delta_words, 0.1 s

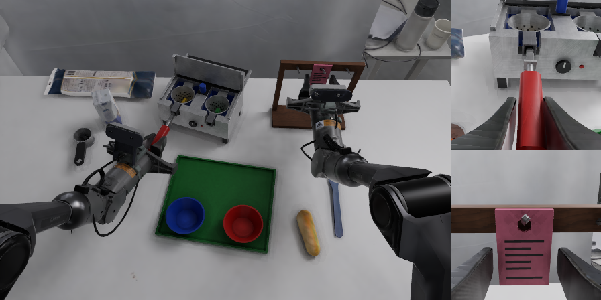R 222 582 566, 5 -2 100, 100 1 -5, 53. L -155 641 434, 32 37 87, 94 0 -35, 19. Camera 722, 0 84 54, 100 0 0

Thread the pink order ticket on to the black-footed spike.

R down 3 away 3 tipnear 1 open 1 L right 1 down 1 away 3 tipnear 1 close 19
